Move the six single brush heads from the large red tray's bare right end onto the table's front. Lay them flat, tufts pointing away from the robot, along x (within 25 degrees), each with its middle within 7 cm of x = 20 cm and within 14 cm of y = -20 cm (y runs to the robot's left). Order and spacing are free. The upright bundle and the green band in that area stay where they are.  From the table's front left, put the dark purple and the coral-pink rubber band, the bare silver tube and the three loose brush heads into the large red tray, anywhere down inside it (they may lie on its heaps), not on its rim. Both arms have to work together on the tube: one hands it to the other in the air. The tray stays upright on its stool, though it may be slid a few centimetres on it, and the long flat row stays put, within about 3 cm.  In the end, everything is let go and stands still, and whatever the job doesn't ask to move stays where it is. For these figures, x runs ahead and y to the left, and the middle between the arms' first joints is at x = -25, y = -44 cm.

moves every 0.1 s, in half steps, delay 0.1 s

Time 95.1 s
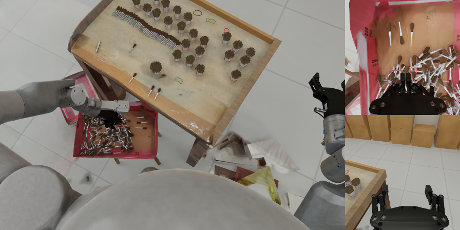C571 R611649326527526593596499472070e570676204 L449736322542591499496501400002e388613287

L496510493
L494506493
hold
hold
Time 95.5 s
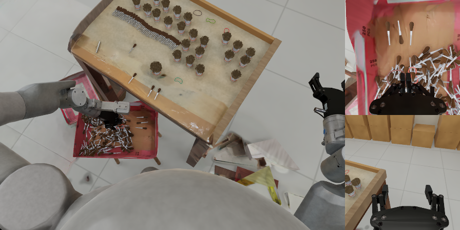C571 R611649326527526593596499472070e570676204 L448737322542591498496500400002e388614286

hold
L498502500500498500514
L500500500500498500512
L500500500500500500509
hold
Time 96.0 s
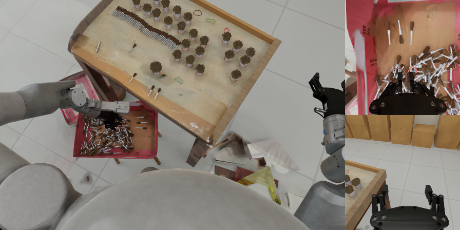C571 R611649326527526593596499472070e570676204 L448737322542591498496500400013e388614286

hold
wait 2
L504478499
L505458497500500498500
L524470497500502490500
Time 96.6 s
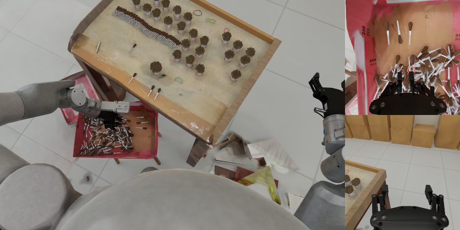C571 R611649326527526593596499472070e570676204 L448735321542591498496499400013e388614286

L536492494499504486500
L533506491499506488500
L525508491500504490500
L519508492498502492500
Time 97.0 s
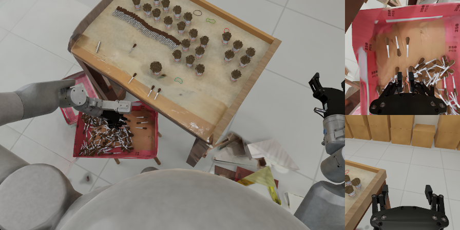C571 R611649326527526593596499472070e570676204 L455732320550587496493500400013e387613285

L515506493499502494500
L509504496
L507506496500502498500
L507506496499502496500
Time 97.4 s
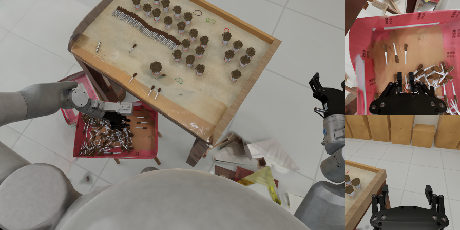C571 R611649326527526593596499472070e570676204 L458733319553585495491500400013e389614287

L509506496
L507506496500500498500
L509506496499502496500
L503504497
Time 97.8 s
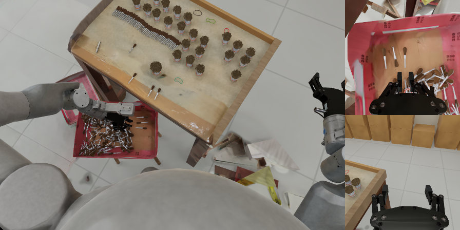C571 R611649326527526593596499472070e570676204 L460734318556583494490500401013e390615288

hold
hold
hold
L516516497
L530528496
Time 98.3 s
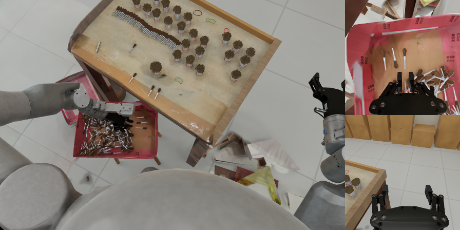C571 R611649326527526593596499472070e570676204 L461735318556583494490500400013e391616290

L533530493
L523524493
L519518494
L516516497
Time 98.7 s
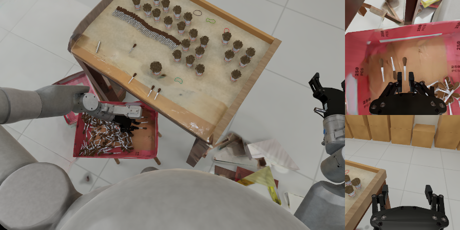C571 R611649326527526593596499472070e570676204 L466739317556583494490500401013e394619293

L512514499
L506508499
L504506499
L502510502
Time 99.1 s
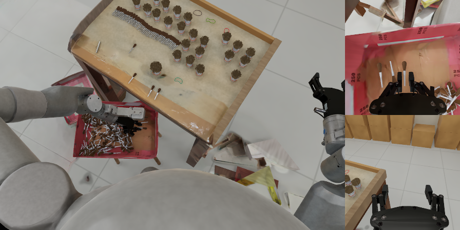C571 R611649326527526593596499472070e570676204 L468741317556583494490499401013e397620295

L502512502
L502512500
L502512500
L500508500
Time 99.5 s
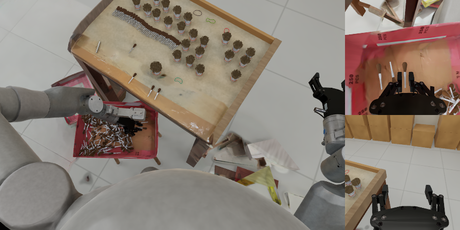C571 R611649326527526593596499472070e570676204 L469743317556583494490500401013e398621296

hold
hold
hold
L500504500500500502495
L500504500500500502495
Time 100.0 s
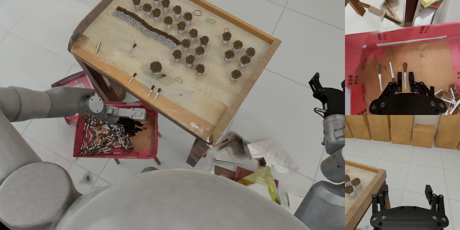C571 R611649326527526593596499472070e570676204 L469744317556583494490500401012e398622296

L500504498
L497502497
hold
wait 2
L498502498500500500494
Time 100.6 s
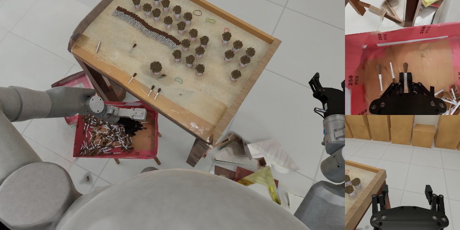C571 R611649326527526593596499472070e570676204 L469744317555583494490500401006e398622296

L500504498500500500495
hold
hold
L497486503
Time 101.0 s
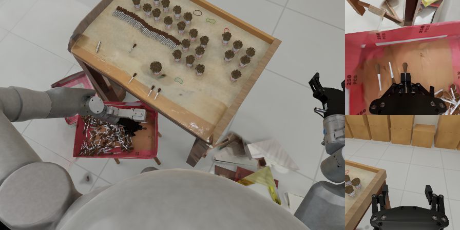C571 R611649326527526593596499472070e570676204 L469744317555583494490500401001e398621296

L490472502
L481448506
L474434510
L485454514
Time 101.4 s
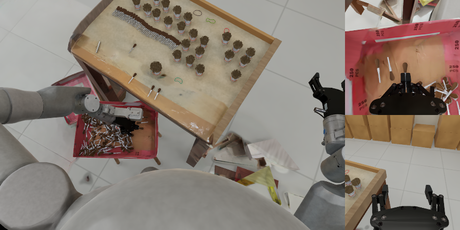C571 R611649326527526593596499472070e570676204 L465738316554584493489499401001e394618293

L501480514
L508494507
L505494505
L505494505
L505494505
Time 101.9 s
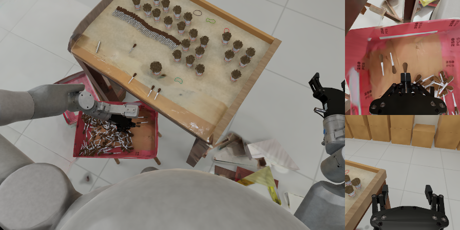C571 R611649326527526593596499472070e570676204 L463735317555583494490499401001e391616290

L505496503
L502498502
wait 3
L497478503500492500500
L493458506500484500500
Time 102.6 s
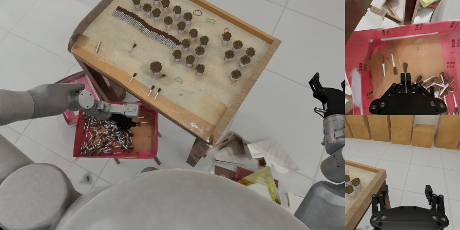C571 R611649326527526593596499472070e570676204 L464734318555583494491500400001e390615289

L488428513500474498500
L487410517500466498500
L487400523500462498500
L489402525500462498500
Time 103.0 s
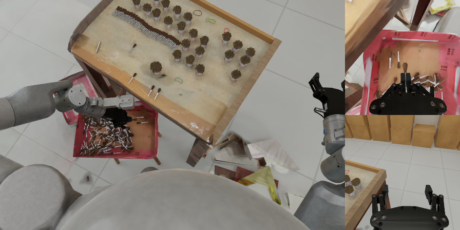C571 R611649326527526593596499472070e570676204 L461720320555583504510498401001e383611277

L490406529502464498500
L492408530502464500500
L497420533502464500500
L504430536502464500500
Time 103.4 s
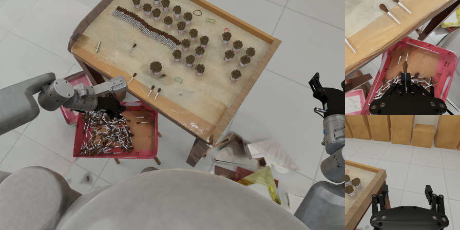C571 R611649326527526593596499472070e570676204 L459700326552583520539497408001e377609263

L509448541502464500500
L516456544504464499500
L524472544502466502500
L531480547502468502500
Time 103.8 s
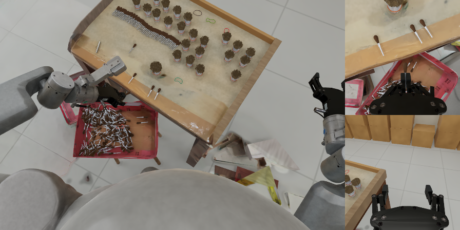C571 R611649326527526593596499472070e570676204 L461692333545583532561498421001e377610262

L537492547502468502500
L537500545502468502500
L524504525500482502500
L517514521500488502500
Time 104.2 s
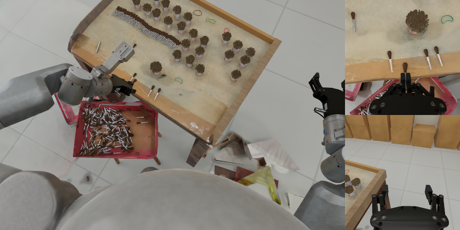C571 R611649326527526593596499472070e570676204 L468690342536583543577499437001e380610273

L511522524500484502500
L513526520498486502500
L511522514498490502500
L509518512500492502500
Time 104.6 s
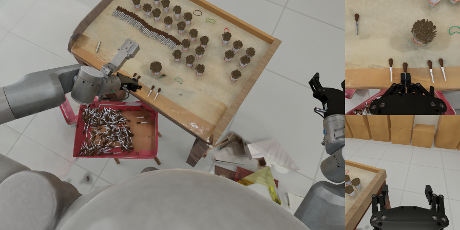C571 R611649326527526593596499472070e570676204 L471693347531583547584499446001e384610281

L504512507500494502500
L498514502
L498514502
L498516500
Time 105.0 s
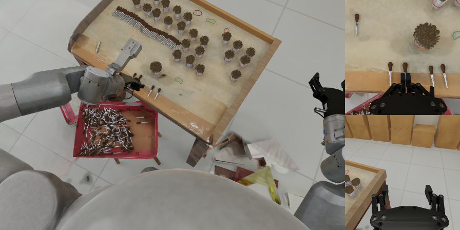C571 R611649326527526593596499472070e570676204 L472695348530583548585500448001e386610284

L498516500498498500500
L498516500
L498514500
L498510500
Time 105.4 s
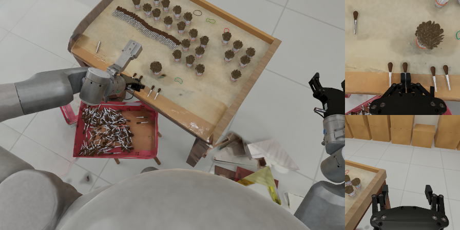C571 R611649326527526593596499472070e570676204 L472697349529583548586499449001e387610285

L498506500
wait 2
L498504498
L498504498
hold
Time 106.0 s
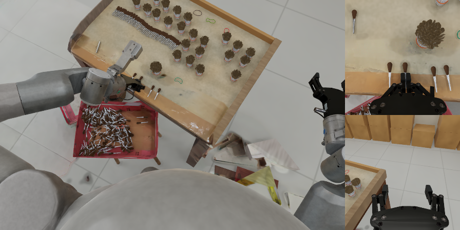C571 R611649326527526593596499472070e570676204 L472698349529583547586499448001e387610285

hold
hold
L498500500500500502514
L498500502500500500512
L500500500500500500509
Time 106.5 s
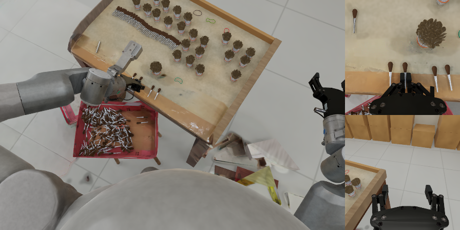C571 R611649326527526593596499472070e570676204 L471698349529583547586500449007e387610286

hold
hold
hold
hold
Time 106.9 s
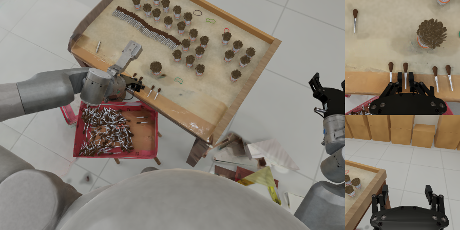C571 R611649326527526593596499472070e570676204 L471698349529583547586500449012e387610285

L500480502
L497462507
L485456536498500500500
L474466557495498503500
L474474557
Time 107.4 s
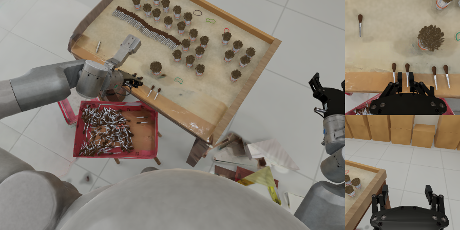C571 R611649326527526593596499472070e570676204 L469693352528585545585499448012e387609285

L480482558497500503500
L477490564493500506500
L478490566495498505500
L485492554495500503500
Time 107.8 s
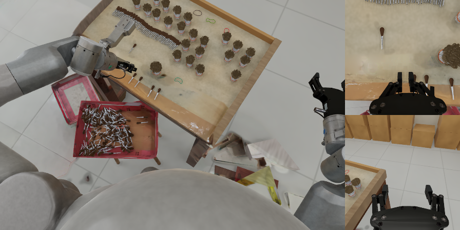C571 R611649326527526593596499472070e570676204 L464691363525588541586500449012e389608288

L488494548
L489494543497500503500
L491496533
L494494530
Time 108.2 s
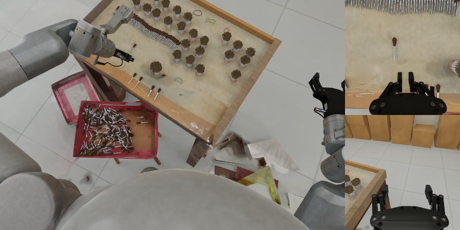C571 R611649326527526593596499472070e570676204 L462690371523590538586500449012e393607293

L495496522498500502500
L495496515
L499496515
L497498515
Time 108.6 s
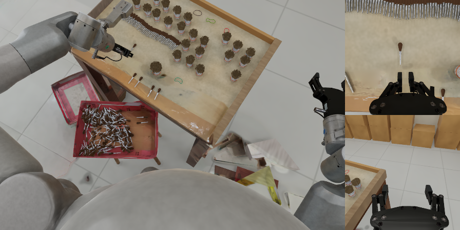C571 R611649326527526593596499472070e570676204 L461690375522590537586500449012e395607295

L497498513498498500500
L497498513
L497498513
L498498509
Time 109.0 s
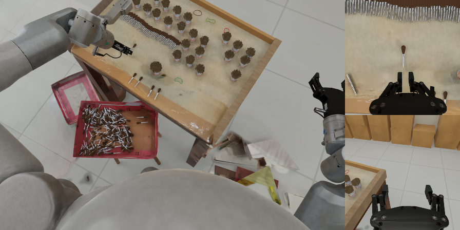C571 R611649326527526593596499472070e570676204 L460690377522591536586500449012e396606296

L499498504
hold
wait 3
L509514512
L515526523
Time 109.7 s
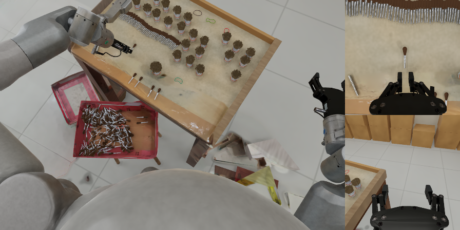C571 R611649326527526593596499472070e570676204 L460690379522590537586500449012e398607298

L515530521
L510526516
L507522513
L506518509
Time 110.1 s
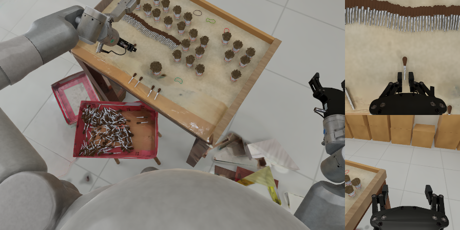C571 R611649326527526593596499472070e570676204 L463694383522590537586500449012e401607301

L504514507
L503510503
L500510502
L500512500
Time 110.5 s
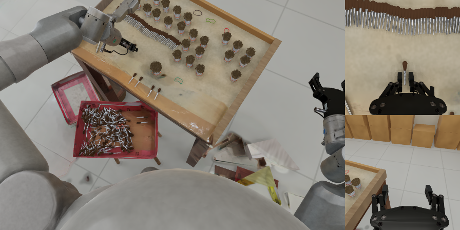C571 R611649326527526593596499472070e570676204 L464696384522590537586500449012e403608302

L500514500
L500516500
L498512500
L498508498
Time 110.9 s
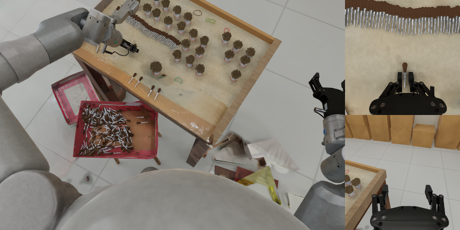C571 R611649326527526593596499472070e570676204 L464698385522590537586500449012e404608303

hold
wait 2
L500504500498502502495
L500506500498502502495
L500506498
